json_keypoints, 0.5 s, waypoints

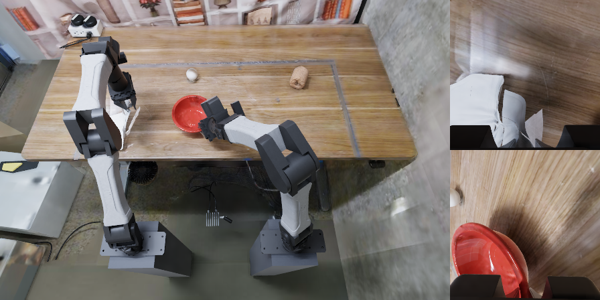R 395 47 47, 58 26 -77, -66 -39 -64, 11. L 450 296 106, 16 3 -99, 30 -95 2, 22. Camera -121 -48 858, 46 1 -89, -1 -100 -1
{"right": {"points": [325.1, 15.8, 138.9, 405.2, 53.3, 56.4, 384.8, 41.2, 36.8]}, "left": {"points": [431.0, 291.5, 224.8, 456.2, 275.5, 106.7, 443.4, 315.6, 106.1]}}

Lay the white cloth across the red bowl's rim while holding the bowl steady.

{"right": {"points": [325.2, 15.9, 138.9, 401.6, 51.2, 52.9, 388.3, 43.3, 40.2]}, "left": {"points": [418.4, 242.0, 248.4, 441.2, 220.1, 132.3, 435.4, 239.0, 129.3]}}
